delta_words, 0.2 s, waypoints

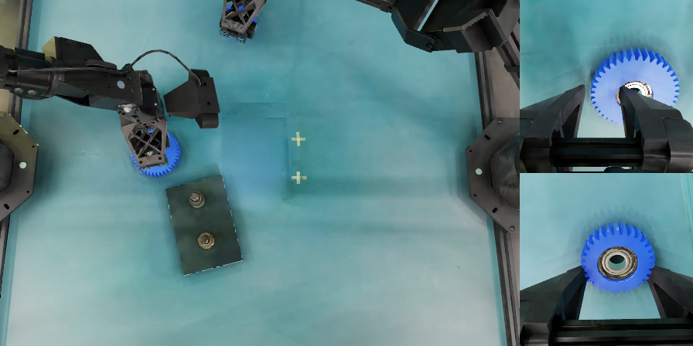R -2 788 468, -2 100 1, 33 0 94, 54. L -165 777 242, -2 100 3, 22 4 -98, 32. Camera 805, 3 98 22, 100 -3 0

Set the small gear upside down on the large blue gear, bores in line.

R up 4 close 41 L left 2 near 3 cw 1 tipleft 1 open 1
